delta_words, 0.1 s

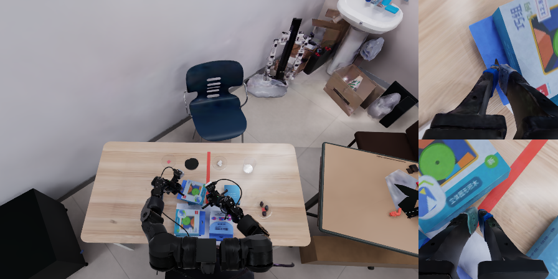R -8 1321 412, -46 78 43, 78 12 61, 0. L -158 1321 455, 44 88 20, 74 -22 -63, 0. Camera 1370, 0 86 50, 100 0 0

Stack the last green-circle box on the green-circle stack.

R left 15 away 5 ccw 1 L right 18 near 4 tipaway 0
